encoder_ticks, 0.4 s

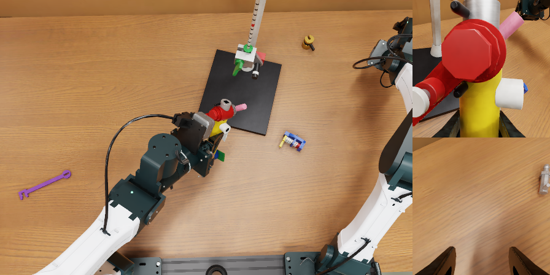R joints -20 128 97 -18 1 6, 539 -464 92, 60 -25 -76, -46 -89 -6, 44. L joints -35 66 32 11 11 -7, 288 14 207, 64 -67 -38, -65 -73 19, 28. Camera 34 43 928, 32 -1 -95, -3 -100 0
1816,3509,3147,1845,2059,2122,44,1652,2799,2412,2173,2171,1970,28

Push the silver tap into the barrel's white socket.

1783,3570,3237,1857,2137,2158,45,1667,2816,2389,2160,2204,2006,0
